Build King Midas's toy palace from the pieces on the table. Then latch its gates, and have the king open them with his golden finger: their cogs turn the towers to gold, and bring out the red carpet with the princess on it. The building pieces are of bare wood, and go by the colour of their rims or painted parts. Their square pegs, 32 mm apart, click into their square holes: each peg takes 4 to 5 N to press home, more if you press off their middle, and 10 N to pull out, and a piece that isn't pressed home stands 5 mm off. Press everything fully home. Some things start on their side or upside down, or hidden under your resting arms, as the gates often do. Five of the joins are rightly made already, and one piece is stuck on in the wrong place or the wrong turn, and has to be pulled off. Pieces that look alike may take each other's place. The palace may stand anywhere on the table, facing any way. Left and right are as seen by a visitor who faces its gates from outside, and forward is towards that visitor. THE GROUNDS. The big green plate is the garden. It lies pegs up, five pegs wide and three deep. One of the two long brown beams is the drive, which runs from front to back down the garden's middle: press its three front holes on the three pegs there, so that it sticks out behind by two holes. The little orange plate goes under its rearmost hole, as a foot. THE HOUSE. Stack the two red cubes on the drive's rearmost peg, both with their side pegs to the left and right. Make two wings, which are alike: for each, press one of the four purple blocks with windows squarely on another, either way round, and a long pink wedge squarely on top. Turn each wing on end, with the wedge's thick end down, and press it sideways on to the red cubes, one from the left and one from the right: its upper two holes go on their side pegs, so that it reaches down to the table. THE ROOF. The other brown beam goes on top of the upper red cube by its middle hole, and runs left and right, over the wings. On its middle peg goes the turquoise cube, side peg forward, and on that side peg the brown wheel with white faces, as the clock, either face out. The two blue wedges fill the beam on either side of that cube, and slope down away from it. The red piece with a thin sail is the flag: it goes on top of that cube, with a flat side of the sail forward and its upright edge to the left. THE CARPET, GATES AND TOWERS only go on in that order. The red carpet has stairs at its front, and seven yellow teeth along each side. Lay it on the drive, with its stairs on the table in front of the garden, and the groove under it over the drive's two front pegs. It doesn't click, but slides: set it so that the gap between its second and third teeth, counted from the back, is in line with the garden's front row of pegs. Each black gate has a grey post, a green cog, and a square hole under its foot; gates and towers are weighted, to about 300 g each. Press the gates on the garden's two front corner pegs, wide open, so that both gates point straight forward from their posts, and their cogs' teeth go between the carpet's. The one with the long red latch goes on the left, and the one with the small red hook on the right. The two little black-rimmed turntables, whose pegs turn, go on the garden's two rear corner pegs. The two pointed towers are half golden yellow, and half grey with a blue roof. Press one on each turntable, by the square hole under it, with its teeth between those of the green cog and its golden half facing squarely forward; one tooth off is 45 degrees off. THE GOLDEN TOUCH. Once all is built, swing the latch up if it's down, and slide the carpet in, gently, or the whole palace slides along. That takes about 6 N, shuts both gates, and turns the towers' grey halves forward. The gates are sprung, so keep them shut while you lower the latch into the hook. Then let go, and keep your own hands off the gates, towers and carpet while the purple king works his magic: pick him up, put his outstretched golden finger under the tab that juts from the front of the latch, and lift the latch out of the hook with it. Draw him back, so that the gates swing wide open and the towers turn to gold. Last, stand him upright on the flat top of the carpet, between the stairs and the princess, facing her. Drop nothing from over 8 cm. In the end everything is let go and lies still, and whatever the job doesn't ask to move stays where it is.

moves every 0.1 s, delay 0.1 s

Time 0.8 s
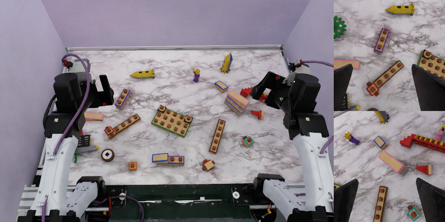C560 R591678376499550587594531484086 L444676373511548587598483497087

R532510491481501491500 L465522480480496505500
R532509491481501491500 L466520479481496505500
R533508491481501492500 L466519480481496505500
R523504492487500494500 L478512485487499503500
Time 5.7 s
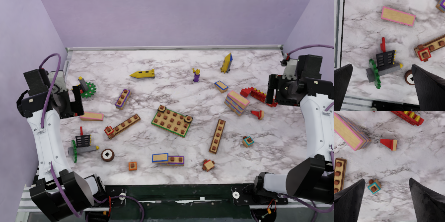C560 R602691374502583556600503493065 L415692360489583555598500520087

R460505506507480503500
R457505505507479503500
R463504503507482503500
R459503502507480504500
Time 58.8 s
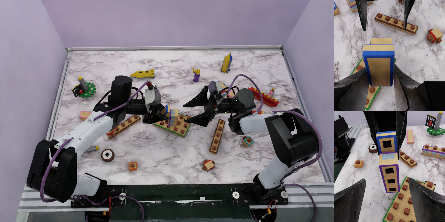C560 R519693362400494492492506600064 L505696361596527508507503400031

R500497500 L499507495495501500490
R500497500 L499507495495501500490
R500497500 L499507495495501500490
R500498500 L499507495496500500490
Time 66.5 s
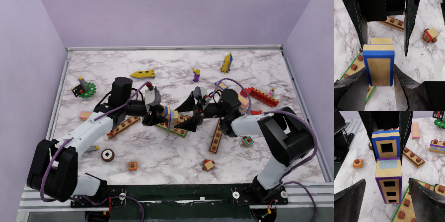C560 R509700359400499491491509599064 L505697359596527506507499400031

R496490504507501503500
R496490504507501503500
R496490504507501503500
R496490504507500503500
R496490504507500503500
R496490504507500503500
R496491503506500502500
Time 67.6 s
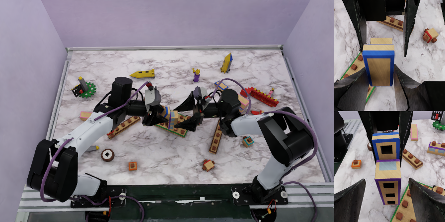C560 R509699359400499492492506599064 L505697359596527506507499400031

R497492503505500502500
R497492503505500502500
R497492503505500502500
R497492503505500502500
R497492503505500502500
R497493503504500502500
R498494502503500502500
R499497501
hold
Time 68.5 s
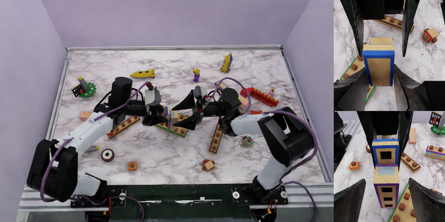C560 R508698360400497491491503600064 L505697359596527506507499400031

hold
hold
hold
hold
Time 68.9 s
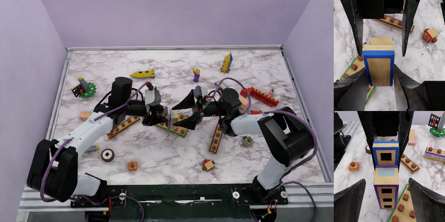C560 R508697360400497491491501600064 L505697359596527506507499400031

hold
hold
hold
hold
R500500500499500499460
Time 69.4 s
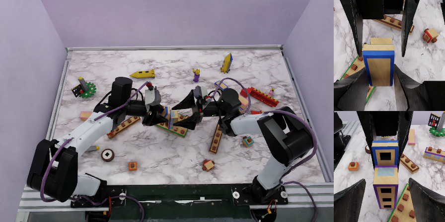C560 R508697360400497492492501600064 L505697359596527506507499400031

R500500500499500499460
R500500500500500499460
R500500500500500499469
R500500500499500499469
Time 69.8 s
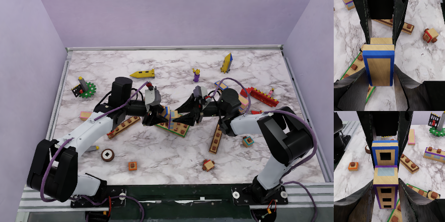C560 R508697360400497492492502600031 L505697359596527506507499400031

R500500500499500499469
hold
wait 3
R502501501 L498502501500499500490
R503502502498501499490 L495504502499498501490
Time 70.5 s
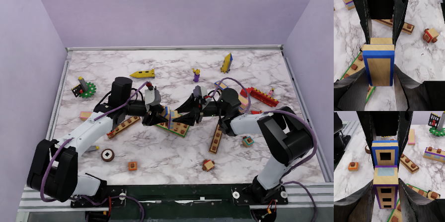C560 R508697360400497491491502600031 L505697359596527506507499400031

R505503502 L492506502498497502490
R506504503498502499490 L490508503497496503490
R506504503498502499490 L490508503497496503490
R507505503498502499490 L488509503497495503490
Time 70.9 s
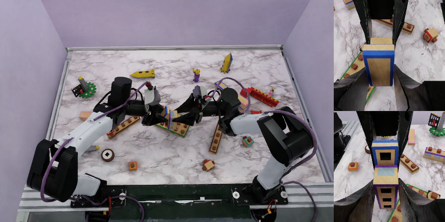C560 R508697360400497492492502600031 L505697360596527506507499400031

R509506504497502498490 L486511504496494504490
R509506504497503498490 L486511504496494504490
R511507505497503498490 L484513505495493505490
R512508506496503498490 L482514506495492505490
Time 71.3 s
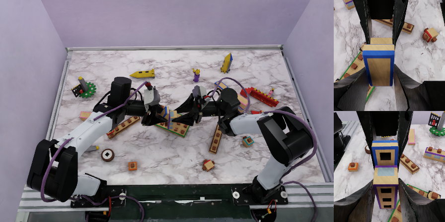C560 R507697360400497492492502600031 L504697359596527506507498400031

R513508506496503498490 L481514506495491506490
R513508506496503498490 L482514506495491506490
R513508506497503498490 L482514506494491506490
R513507506497503498490 L483514506495491505490
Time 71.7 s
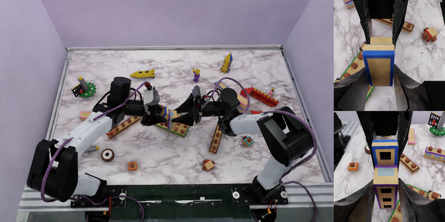C560 R508698361400498493493503600031 L503698360596528507508498400031

R510505503 L488512503496493505490
R506504498 L495509498497497504490
R506503498 L496509497497497503490
R506502498 L496508497498497503490
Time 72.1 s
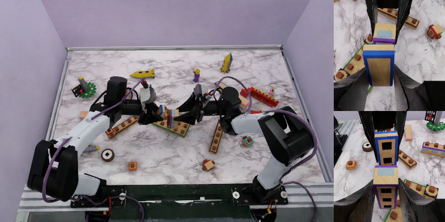C560 R509699362400499495495506600031 L500699362595530511513495401031

R506502498 L497507498498497503490
R506502498 L497507498498497503490
R506502498 L497507498498497503490
R506502498 L497507498498497503490
R506502498 L497507498498498503490
R505501498 L497506497498498502490
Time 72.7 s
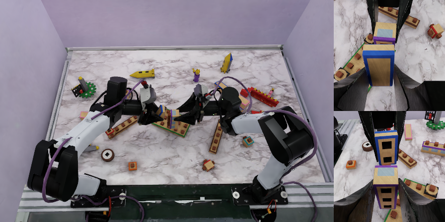C560 R510700363400499495495506600031 L500700362595531511513495401031

R502498498 L498505497
R501497498 L498504497
R500496498 L499504497
R500496499 L499504497
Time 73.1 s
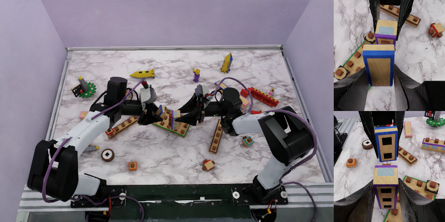C560 R511701362400500496496508600031 L500700362594531512514495401031

R500495499 L499504497
R499495499 L499504497
R499495499 L499504496
R500496500 L499503497
R500496500 L499502497
R499496499
R499496499 L500501498
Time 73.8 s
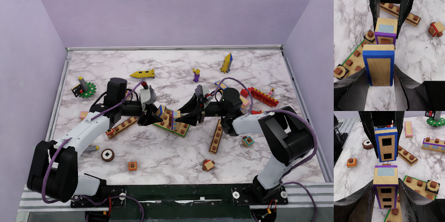C560 R511701362400500496496508600031 L499701362594532512515494401031

R500496500 L500502498
R500496500 L500502498
R499496500 L500502498
R499496500 L489502498500500501490
R500496500 L479503498
R500496500 L471506498494498504490
R499496500 L470508495488497505490
R499496500 L480509491481497506490
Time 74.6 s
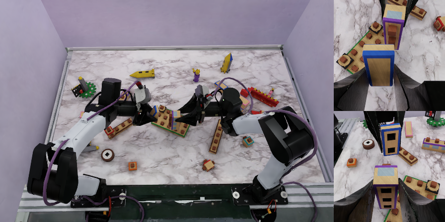C560 R511701362400500496496508600031 L493703363592536516520493402031

R499496500 L487509491478496506490
R500496500 L492513491475495507490
R499496500 L492517492473492509490
R500496500 L492517493473490511490
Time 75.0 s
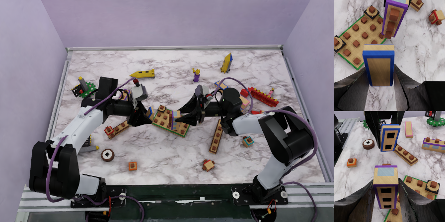C560 R511701362400500496496508600031 L489705361589544513525478406031

R500496500 L493516494473489512490
R500496500 L495515493473489512490
R499496500 L495516492473488513490
R499496500 L496515491474488514490
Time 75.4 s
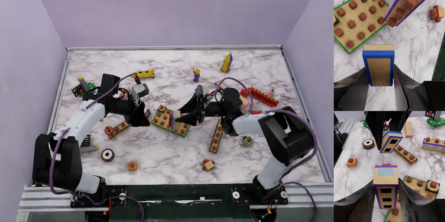C560 R511701362400500496496508600031 L486709360582556511538461416031

R500496500 L497515490474488514490
R500496500 L497513491475488515490
R500496500 L496514490475487515490
R499496500 L496513489476487517490
